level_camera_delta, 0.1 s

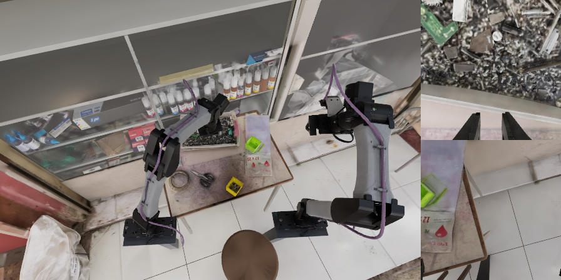R 402 637 434, -3 89 45, 100 1 5, 90. L -9 826 527, -4 98 21, 96 -2 28, 14. Camera 947, 0 86 51, 100 0 0

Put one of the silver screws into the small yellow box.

L506509498497499502498
